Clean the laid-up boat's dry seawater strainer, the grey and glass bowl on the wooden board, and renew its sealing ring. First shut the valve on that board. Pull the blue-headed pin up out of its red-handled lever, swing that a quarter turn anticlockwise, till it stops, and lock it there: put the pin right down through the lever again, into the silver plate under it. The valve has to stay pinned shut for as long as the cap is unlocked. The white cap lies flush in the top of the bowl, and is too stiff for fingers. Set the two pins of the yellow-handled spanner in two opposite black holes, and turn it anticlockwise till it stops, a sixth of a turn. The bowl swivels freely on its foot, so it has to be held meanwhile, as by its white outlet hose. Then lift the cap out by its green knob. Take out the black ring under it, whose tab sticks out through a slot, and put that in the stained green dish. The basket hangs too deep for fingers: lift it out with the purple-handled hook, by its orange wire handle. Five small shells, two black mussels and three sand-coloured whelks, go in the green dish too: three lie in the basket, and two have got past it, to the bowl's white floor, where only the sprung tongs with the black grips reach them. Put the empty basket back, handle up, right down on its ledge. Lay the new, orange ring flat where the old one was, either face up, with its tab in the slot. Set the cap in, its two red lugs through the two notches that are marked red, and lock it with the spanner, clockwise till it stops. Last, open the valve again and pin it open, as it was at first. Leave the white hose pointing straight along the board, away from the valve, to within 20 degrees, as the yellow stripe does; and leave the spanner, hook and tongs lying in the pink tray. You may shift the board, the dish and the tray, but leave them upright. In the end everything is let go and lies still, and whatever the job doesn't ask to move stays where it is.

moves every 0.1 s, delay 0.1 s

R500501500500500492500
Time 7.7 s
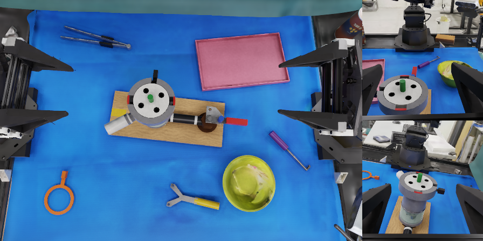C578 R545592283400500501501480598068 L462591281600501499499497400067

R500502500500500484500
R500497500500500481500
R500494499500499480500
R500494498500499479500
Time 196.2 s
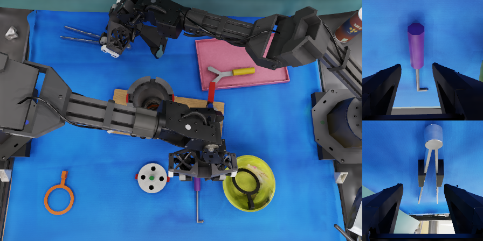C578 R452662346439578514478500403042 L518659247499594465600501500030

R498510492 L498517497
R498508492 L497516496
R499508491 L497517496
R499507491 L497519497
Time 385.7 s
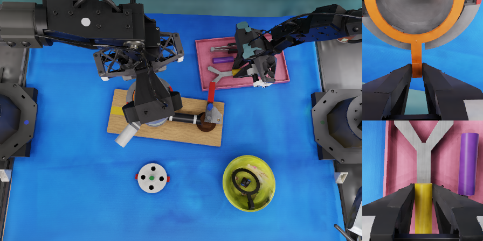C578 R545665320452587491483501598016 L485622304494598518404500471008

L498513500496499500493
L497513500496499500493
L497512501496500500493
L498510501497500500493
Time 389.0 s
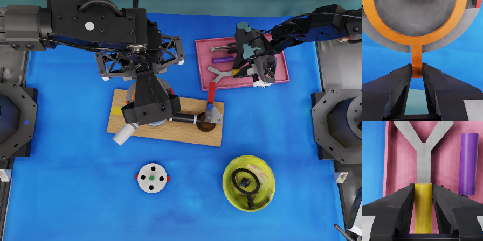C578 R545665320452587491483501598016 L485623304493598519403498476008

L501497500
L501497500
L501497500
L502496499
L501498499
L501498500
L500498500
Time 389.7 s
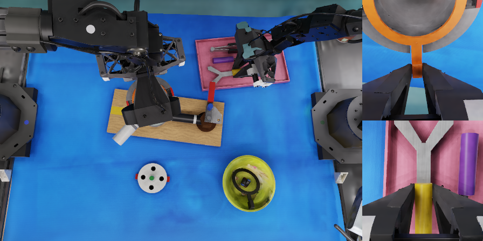C578 R545665320452587491483501598016 L486623304493598520403498477008

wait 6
L500500500
L500500499
L500501500
hold
L499502500
L499503500
L499503500
L499504500
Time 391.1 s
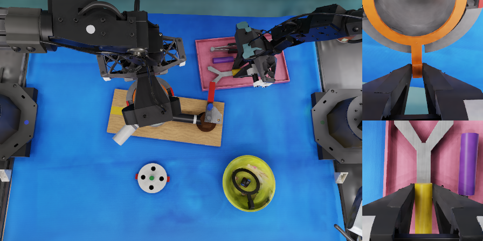C578 R545665320452587491483501598016 L486623304494598521403499477008

L498504500
L498504500
L497504500
L497504500
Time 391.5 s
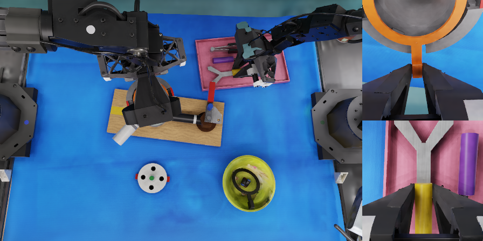C578 R545665320452587491483501598016 L486623304495598521403500477008

L497505499
L498504499
L498503499
L498502499
L499502500
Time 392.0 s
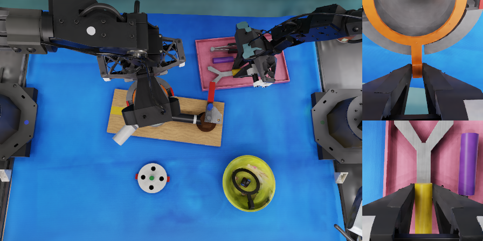C578 R545665320452587491483501598016 L486624304494598521403499477008

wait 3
L499501500
L500501500
L500502500
L500502500
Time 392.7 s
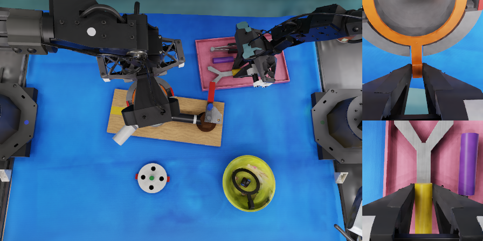C578 R545665320452587491483501598016 L485625304494598521403499477008

L499503499
L500504500
L500504500
L500505500
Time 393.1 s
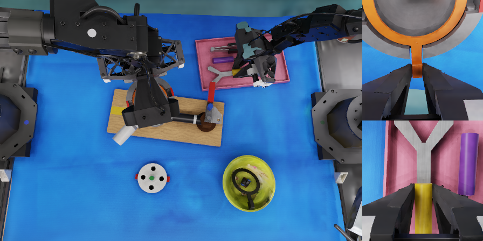C578 R545665320452587491483501598016 L485625304494598521403499477008

L499506500
L500506500
L499504500
L500503500
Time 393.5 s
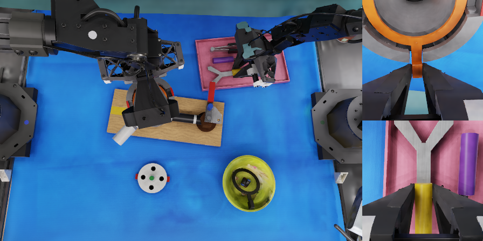C578 R545665320452587491483501598016 L485627304494598521403499477008

L500503501
L500502500
L500502501
L500502500
L499502501
L500502500
L500502500
L500502500
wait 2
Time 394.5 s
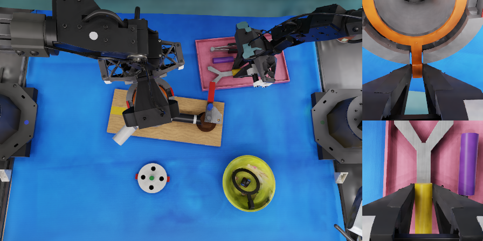C578 R545665320452587491483501598016 L485627304494598521403499477008

hold
L500501500500500500517
L500500500500500500517
L500500500500500500513
L500499500
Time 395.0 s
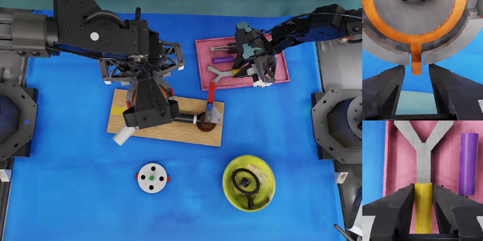C578 R545665320452587491483501598016 L485627304494598521403499477023

hold
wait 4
L504489500500500498500
L509479500501500495500
L507471501501500496500
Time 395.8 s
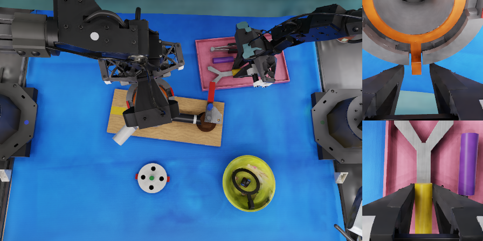C578 R545665320452587491483501598016 L486627304494598521403499477024

L502466500500501498500
L498473499500501500500
L497482500500501501500
L503475484498497496500
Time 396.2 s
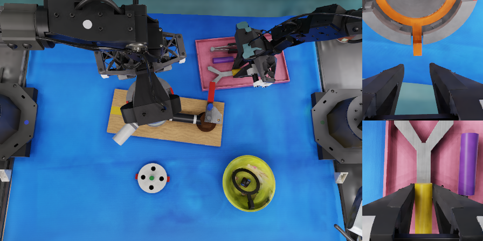C578 R545665320452587491483501598016 L485620304493598521403498477024

L510462469495494491500
L508467457494494491500
L503478455494494494500
L499488455495494497500
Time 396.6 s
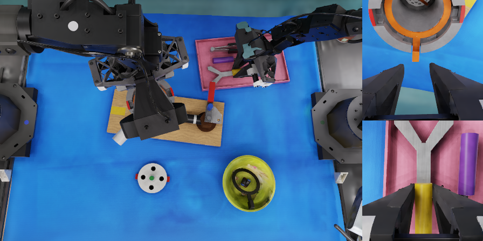C578 R545665320452587491483501598016 L487613294496599516405501470024

L499490467496496497500
L501492467496496496500
L503494464495494495500
L504495459494494495500
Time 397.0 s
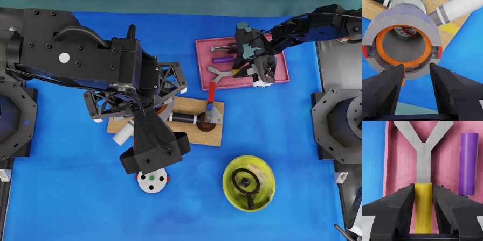C578 R545665320452587491483501598016 L486612282496599511407501463024

L503495466495496495500
L501504469496496497500
L499513469496494498500
L496519467495494500500
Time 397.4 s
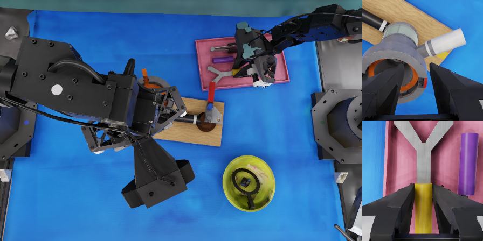C578 R545665320452587491483501598016 L487614270499600506410502456024

L496516474496496500500
L499521478496496499506
L501529480496494498506
L502536479495493498500
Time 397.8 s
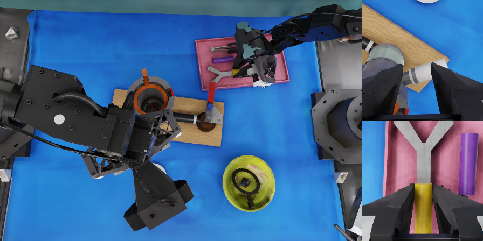C578 R545665320452587491483501598016 L486620261500600501413500450028

L502528482496496499500
L502528483495496498500
L502533482495494498500
L502537480495494498500
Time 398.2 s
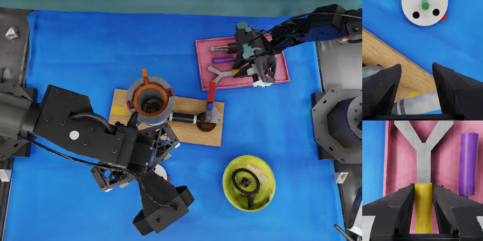C578 R545665320452587491483501598016 L486631255502600496417500444030

L501530483496495499500
L502525486496496498500
L504523489496497497500
L505521490496497497500
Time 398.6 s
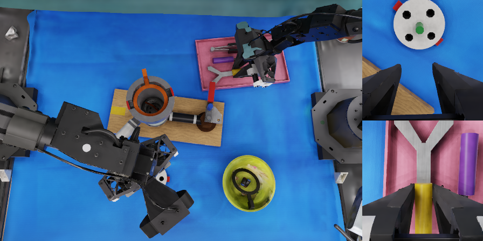C578 R545665320452587491483501598016 L487641250505600492421499439030

L504519492497498498500
L503515493498498499500
L502512494
L502510495498499499500
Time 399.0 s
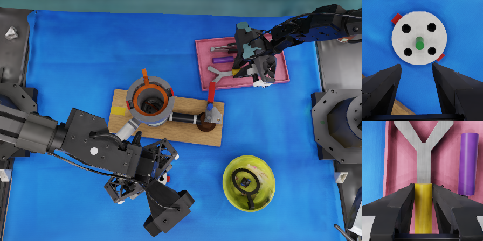C578 R545665320452587491483501598016 L488647248507599489422499437030

L502509494
L502509495498499498500
L501509495
L501507496
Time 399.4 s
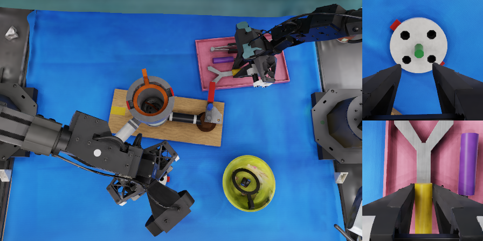C578 R545665320452587491483501598016 L489650247509599487423499436030

L500504497
L501502497
L500502497
L501501498
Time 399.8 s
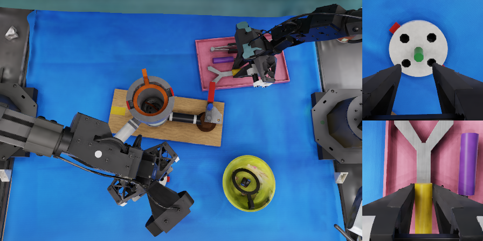C578 R545665320452587491483501598016 L489651247510599487423499436030

hold
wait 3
L498509501500499501500
L495517501501499502500
L493521502501500503500
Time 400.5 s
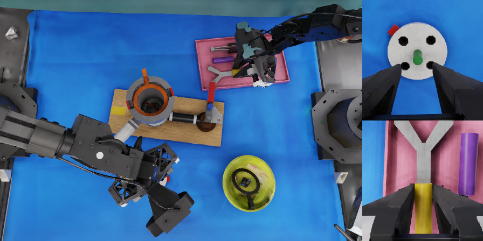C578 R545665320452587491483501598016 L489653246509599487423499436030

L494517502
L497514501
L499513501
L500512501
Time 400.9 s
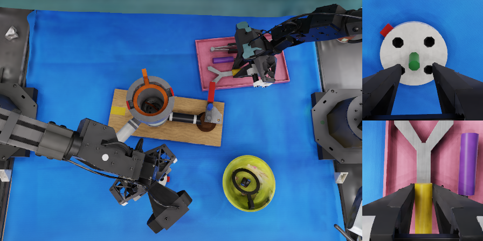C578 R545665320452587491483501598016 L488658246507599487424497435030

L500510501500501499500
L500509500
L500509501
L501506500500501499500
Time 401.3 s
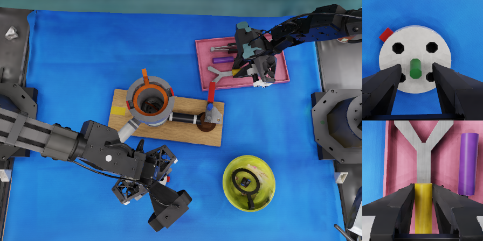C578 R545665320452587491483501598016 L488662246508599487424498435030

L502503500499501498500
hold
hold
L499501502
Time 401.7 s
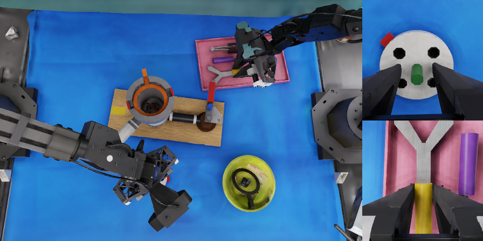C578 R545665320452587491483501598016 L489663246510599486424499435030

L499501502
hold
hold
hold
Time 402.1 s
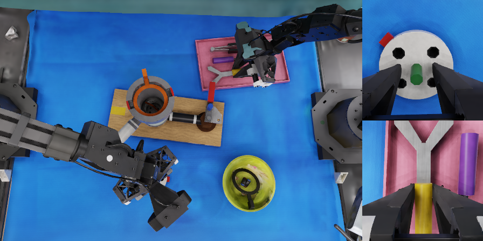C578 R545665320452587491483501598016 L489663246510599486423499436030

hold
L500499500500500500471
L500499500500500500471
L500499500500500500484
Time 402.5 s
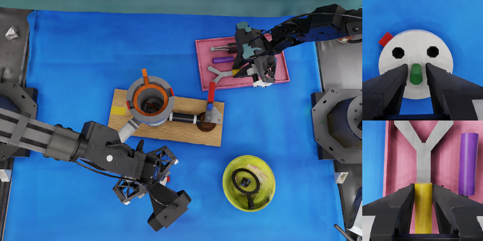C578 R545665320452587491483501598016 L489663246510599486423499436014

L500499500500500500491
L500499500500500500491
L500499500500500500491
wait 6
L505476501499498498491
L509453503499496496491
L512434507499494494491
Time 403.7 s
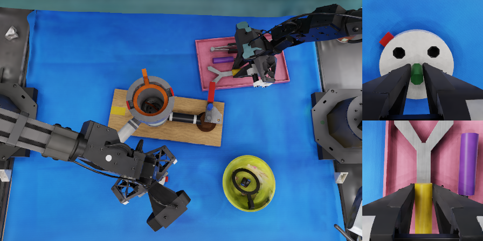C578 R545665320452587491483501598016 L488660246509599487423498436010

L511428511499492495491
L508429516499491497491
L507429518499490498491
L507429519499490497491
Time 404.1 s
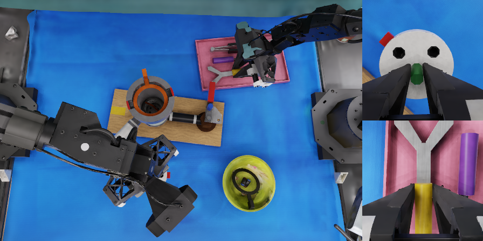C578 R545665320452587491483501598016 L489638249512598487429499430010

L506429519499490497491
L506430519499491497491
L505430520499491497491
L505435529500491497491
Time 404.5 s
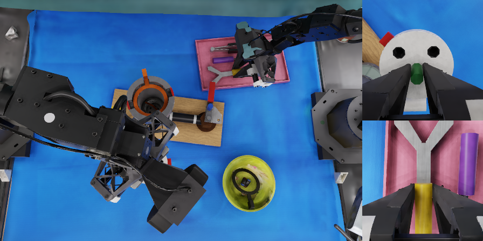C578 R545665320452587491483501598016 L490616255513598488436499423010

L504440538500490498491
L501461544500491499491
L498480546500492500491
L496493545500493501491
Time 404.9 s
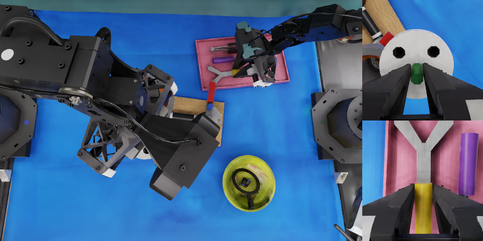C578 R545665320452587491483501598016 L490601267513599490443499418010

L498495530500495501491
L496507526500495501491
L495516525499496502491
L494522529499495502491
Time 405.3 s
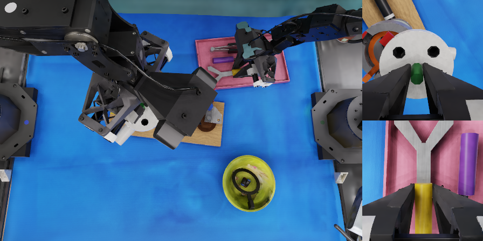C578 R545665320452587491483501598016 L488602277511599491448498415010

L497516524499495501491
L501515516500496499491
L504515510500497497491
L504516508500498497491
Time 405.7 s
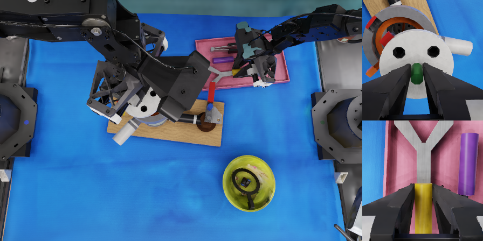C578 R545665320452587491483501598016 L487609284509599491452496412010

L504513509500498497491
L504509509500498497491
L504507507500498498491
L503506506500498498491
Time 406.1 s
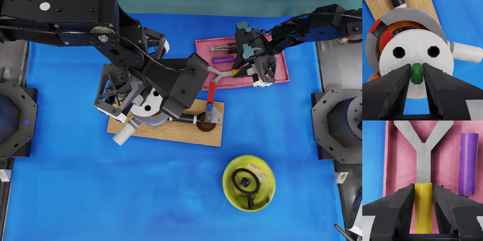C578 R545665320452587491483501598016 L488614286511599491453498412010

L503507506
L504508506500498498491
L504508506500498498491
L503505505
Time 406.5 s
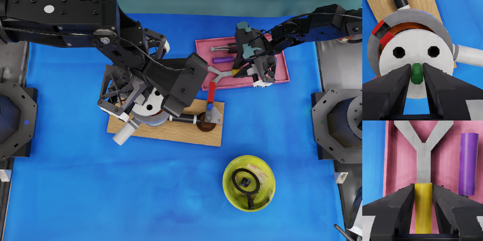C578 R545665320452587491483501598016 L489616287513599492454498411010

L502503504
L501501504
L502501504
L502500504
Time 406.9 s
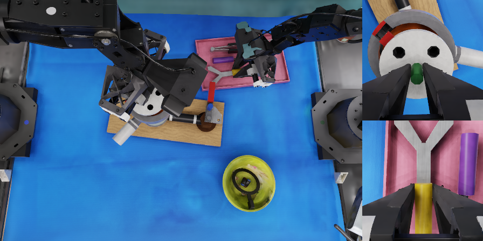C578 R545665320452587491483501598016 L489617287513599492454499411010

L502500504
L501500502
hold
hold
